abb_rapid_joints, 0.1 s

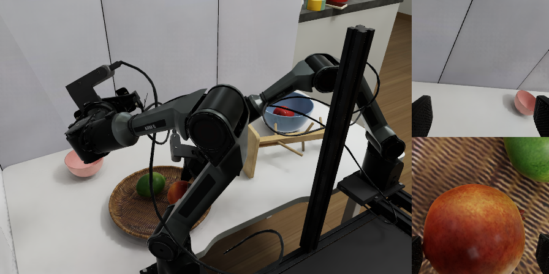R joints 64 128 -88 -2 27 -1, 218 167 63, 17 42 -89, 93 -38 0, 88. L joints 41 64 -33 -90 65 88, 310 312 327, 89 -41 -21, -30 -86 42, 78. Camera -439 485 733, 72 -41 -56, -50 -87 0
T_ROB_R: MoveAbsJ [63.6,128.4,-87.6,-2.0,27.3,-0.9], vmax, fine, tool0;
T_ROB_R: g_MoveTo 88.2;
T_ROB_L: MoveAbsJ [41.0,63.8,-33.0,-90.4,65.2,88.0], vmax, fine, tool0;
T_ROB_L: g_MoveTo 77.8;

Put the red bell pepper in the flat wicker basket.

T_ROB_R: MoveAbsJ [61.8,115.3,-82.7,-0.7,36.0,3.5], vmax, fine, tool0;
T_ROB_R: g_MoveTo 89.4;
T_ROB_L: g_MoveTo 78.0;
